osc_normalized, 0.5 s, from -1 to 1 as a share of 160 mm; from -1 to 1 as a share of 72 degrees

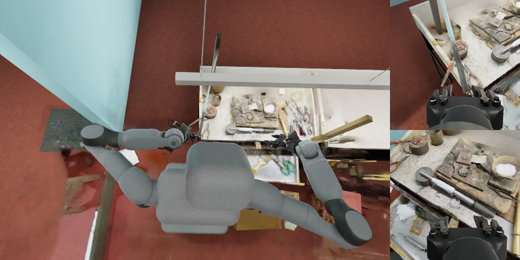R 338 -437 118, 42 28 -87, 55 -84 0, 60. L 369 24 151, 47 -33 -82, -57 -82 0, 48. Camera -19 17 1312, 32 0 -95, 2 -100 1

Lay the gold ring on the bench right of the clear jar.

done
